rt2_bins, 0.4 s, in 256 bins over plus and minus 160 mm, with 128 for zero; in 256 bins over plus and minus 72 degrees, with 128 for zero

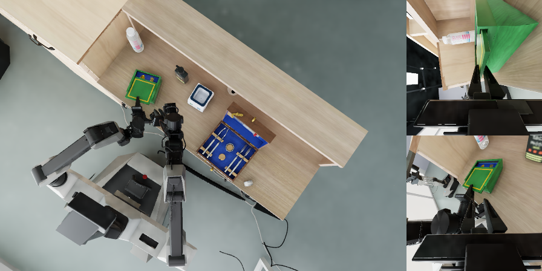R 483 71 168, 34 80 -50, 57 -60 -56, 19. L 493 206 68, 81 54 -22, -22 -6 -97, 8. Camera 355 -239 1499, 10 6 -99, 51 -86 0

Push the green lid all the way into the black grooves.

0 128 128 128 128 128 128 209 128 128 127 129 129 128 217
